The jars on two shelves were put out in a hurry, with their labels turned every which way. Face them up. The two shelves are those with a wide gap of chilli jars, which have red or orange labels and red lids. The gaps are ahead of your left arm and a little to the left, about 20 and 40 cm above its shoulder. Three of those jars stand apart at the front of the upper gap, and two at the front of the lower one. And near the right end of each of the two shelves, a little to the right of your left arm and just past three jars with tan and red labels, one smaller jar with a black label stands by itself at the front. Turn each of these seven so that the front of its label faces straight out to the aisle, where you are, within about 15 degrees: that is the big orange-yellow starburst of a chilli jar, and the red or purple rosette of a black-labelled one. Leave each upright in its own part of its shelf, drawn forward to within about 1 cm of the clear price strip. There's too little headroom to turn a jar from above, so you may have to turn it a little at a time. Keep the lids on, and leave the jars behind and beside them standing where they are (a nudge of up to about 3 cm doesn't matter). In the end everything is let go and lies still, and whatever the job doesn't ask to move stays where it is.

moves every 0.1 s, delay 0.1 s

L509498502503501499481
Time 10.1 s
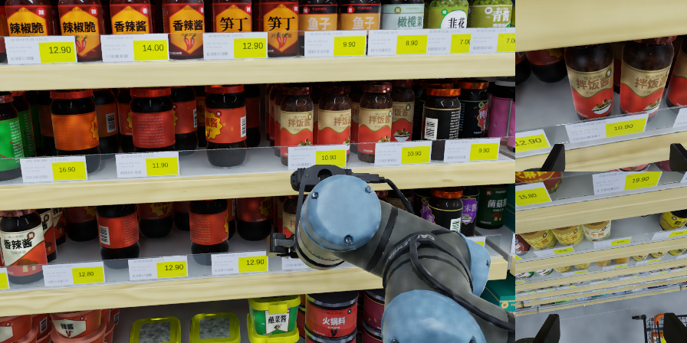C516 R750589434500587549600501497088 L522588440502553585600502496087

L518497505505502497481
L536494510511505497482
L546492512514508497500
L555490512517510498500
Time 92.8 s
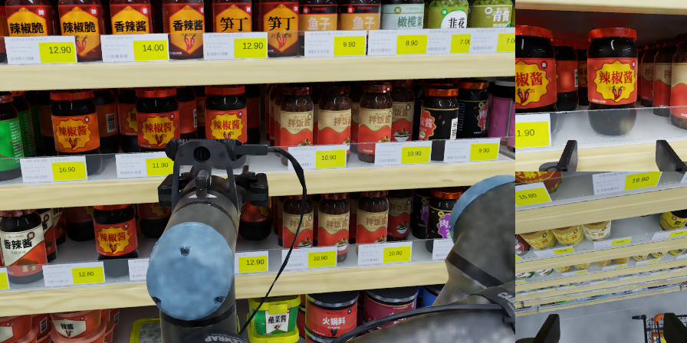C516 R750589434500587549600501497088 L488550435501497600600500499069

L546462528500490500500
L552471527500494500500
L556477524500495500500
L562487515500499500500
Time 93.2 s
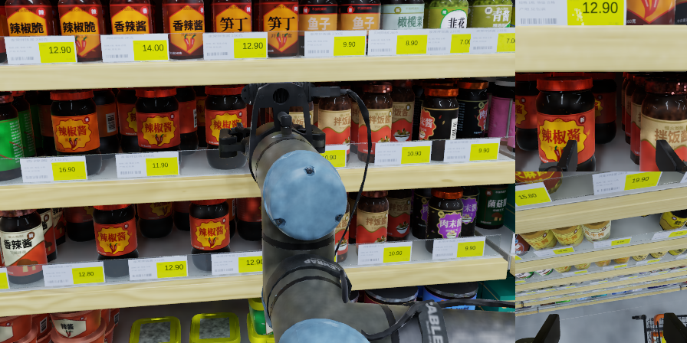C516 R750589434500587549600501497088 L505537445489498599599499511069

L566494509500502500500
L567499503500507501500
L568500502500510500500
L566500501500513500500
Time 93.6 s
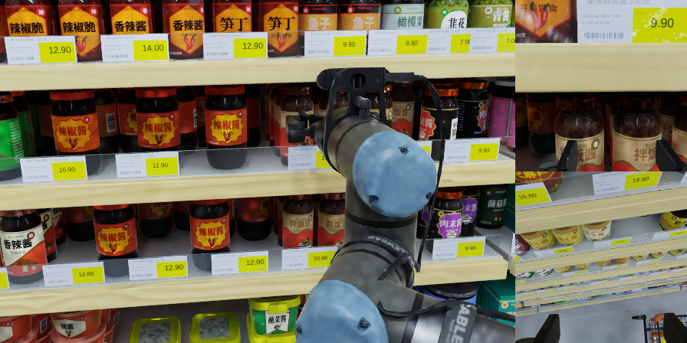C516 R750589434500587549600501497088 L529535449493498600600500507069

L567500501500514500500
L567500500500515500500
L568500500500514500500
L559499500500512500500
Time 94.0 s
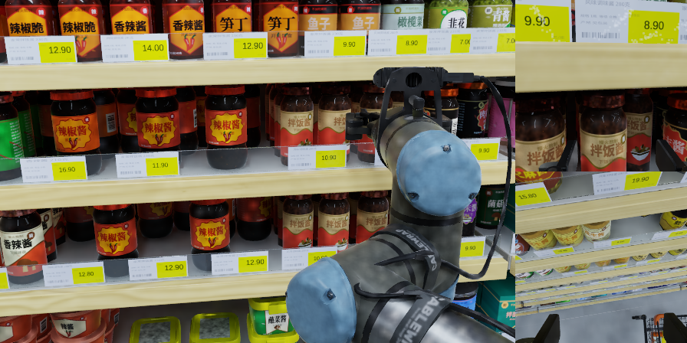C516 R750589434500587549600501497088 L550535450508498600600500492069

L551499500500511500500
L533499500500508500500
L524500500501505500500
L510499501
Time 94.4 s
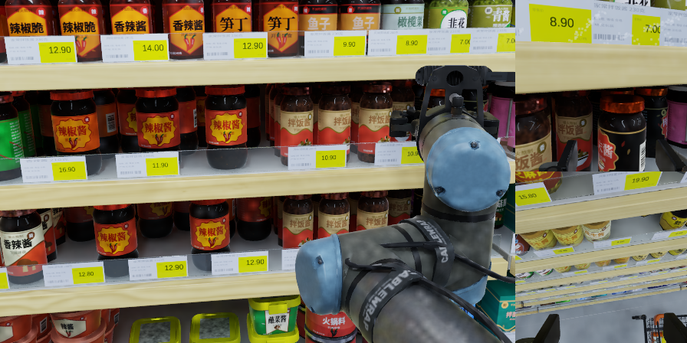C516 R750589434500587549600501497088 L569535451523498597597500477069

L505499500
hold
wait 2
L502500506
L503500512
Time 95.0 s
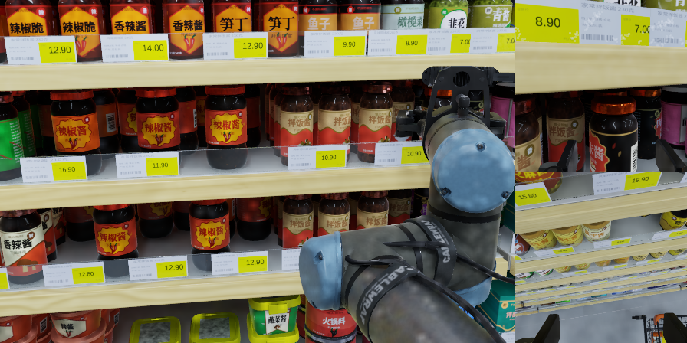C516 R750589434500587549600501497088 L572535451524497597597500476069

L505501515
L504500515
L505500515
L504500517
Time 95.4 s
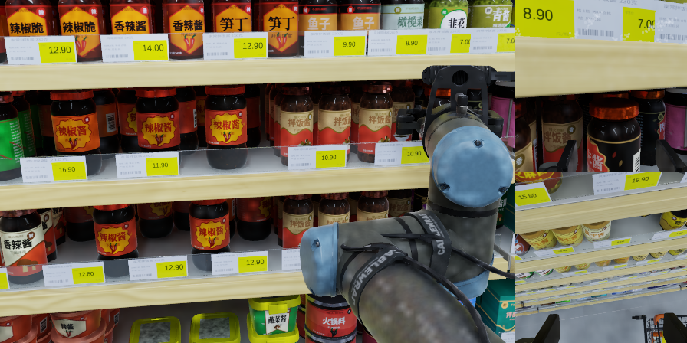C516 R750589434500587549600501497088 L573535456524497597597500476069

L505500516
L505500516
L504500510
L503500510
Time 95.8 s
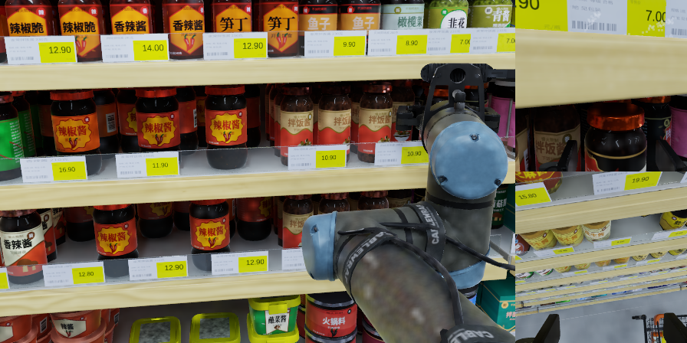C516 R750589434500587549600501497088 L574535462524497597597500476069

L502500510
L503500512
L503500509
L503500507
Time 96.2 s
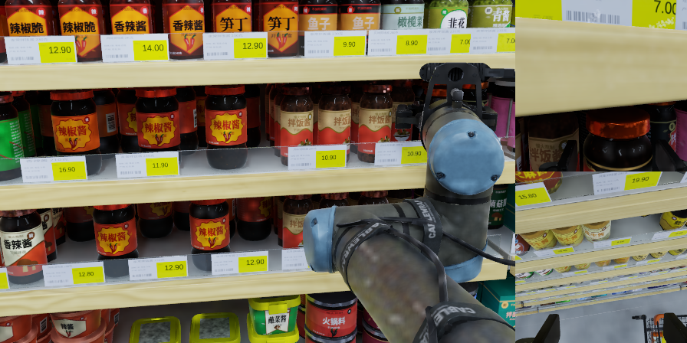C516 R750589434500587549600501497088 L575535465524497597597500476069

L502500506
L501500504500501500477
L501499502500501500477
L500498501500496500478
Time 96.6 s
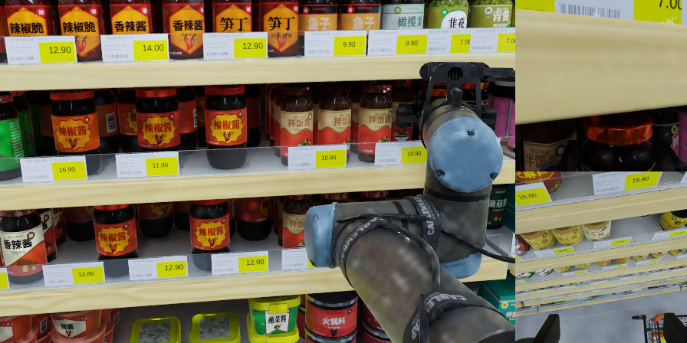C516 R750589434500587549600501497088 L576535467524497597597500476063

L499496501500491500487
L498497500500485500487
L497498501500482500487
L498499500500480500490
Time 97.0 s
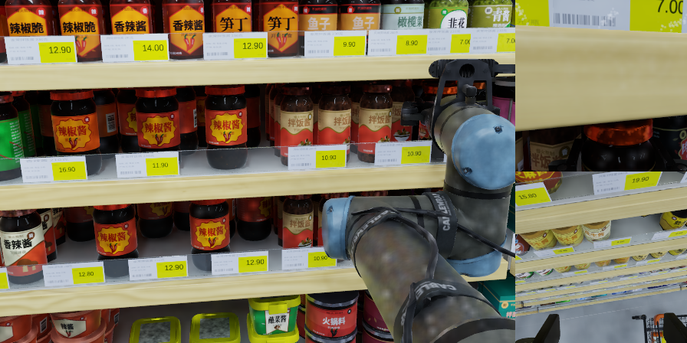C516 R750589434500587549600501497088 L575534467512498599599500488058

L497498501500480500490
L498499500500481500490
L497499500500480500490
L498499499500480500490
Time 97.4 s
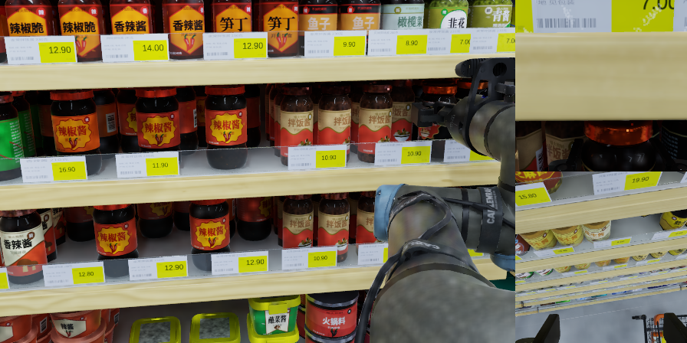C516 R750589434500587549600501497088 L574534468490498599599500510058

L498499499500480500490
L498500499501480500490
L498500499501480500490
L498501499500483500490
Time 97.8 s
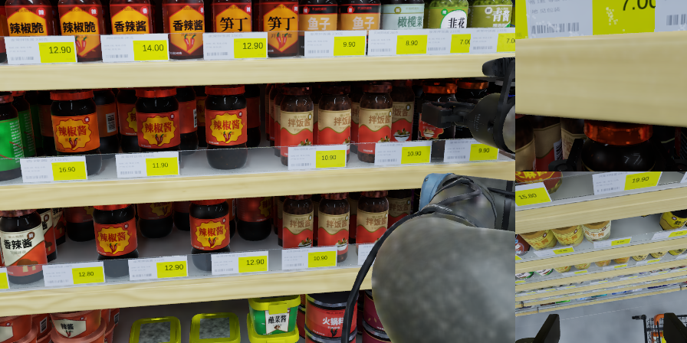C516 R750589434500587549600501497088 L573534467462498592592500538058

L499503499500487500490
L499503500500493500514
L500502500500496500510
L500500500500503500510
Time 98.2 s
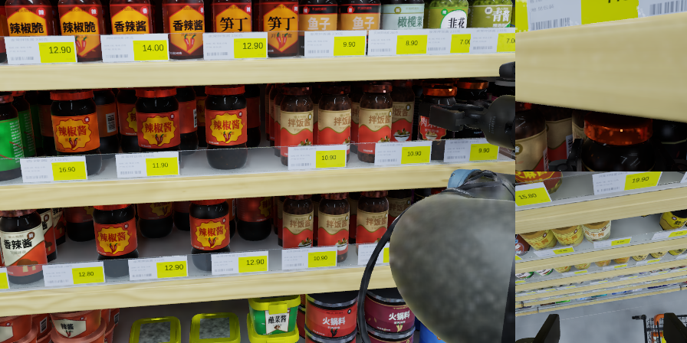C516 R750589434500587549600501497088 L573535467449497586586500551058

L502500501500508500500
L502501501500515500500
L502500501500518500500
L502501500500520500500
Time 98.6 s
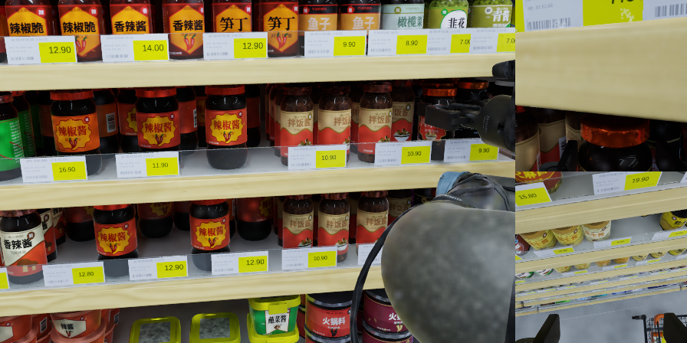C516 R750589434500587549600501497088 L573535468456498590590500544068

L503500500500520500500
L503500500500519500500
L502500500500519500500
L502501500500519500500
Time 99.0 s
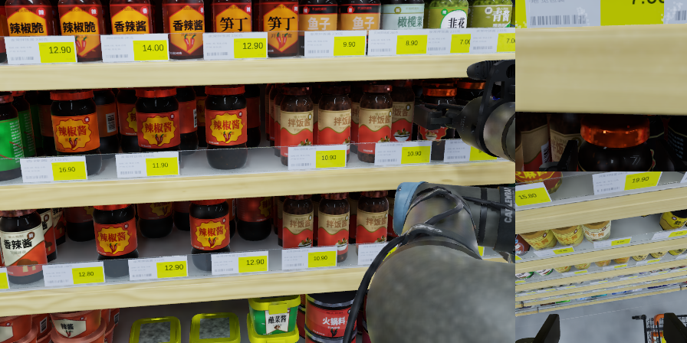C516 R750589434500587549600501497088 L574535468480498598598500520068

L502501499500520500500
L503501499500520500500
L503501499500520500500
L502501500500516500500
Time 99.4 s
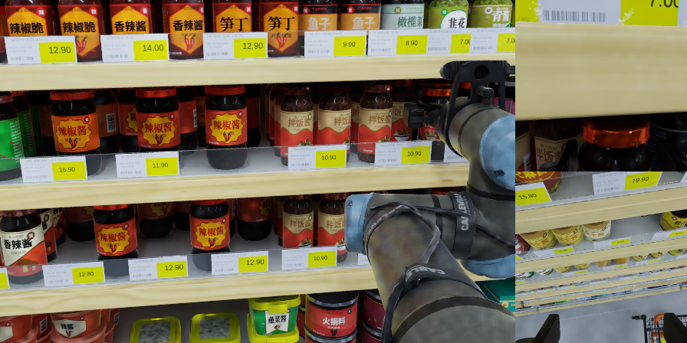C516 R750589434500587549600501497088 L575535468508497600600500492068

L501501500500513500500
L501501500500507500477
L500501499500504500477
L500499500500496500478
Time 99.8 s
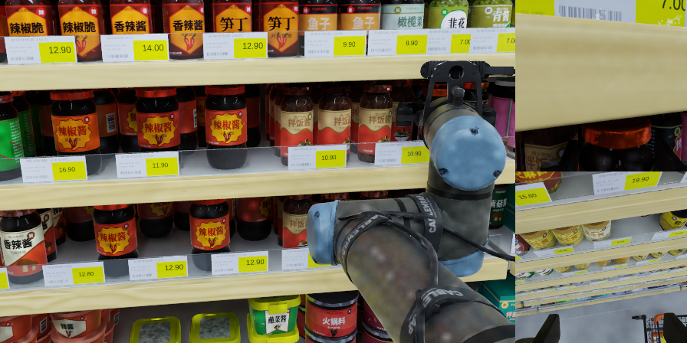C516 R750589434500587549600501497088 L576534468522497597597500478063

L499498500500492500487
L499498500500485500487
L497498500500483500487
L498499500500480500490
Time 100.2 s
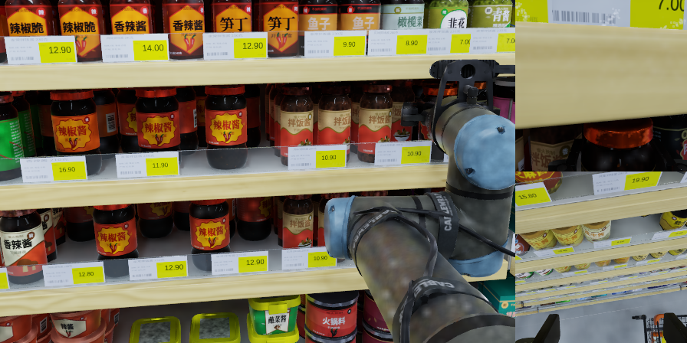C516 R750589434500587549600501497088 L575534468511497599599500489059

L497499500500480500490
L498499499500480500490
L497498499500481500490
L498499499500481500490
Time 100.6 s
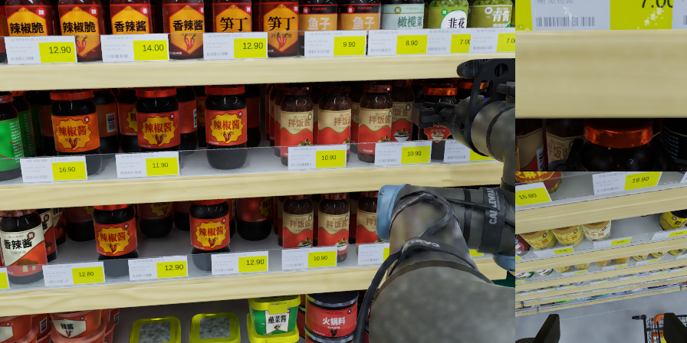C516 R750589434500587549600501497088 L574534468485498599599500515059

L498499499500481500490
L498500499501480500490
L498499499501480500490
L499501499500485500490
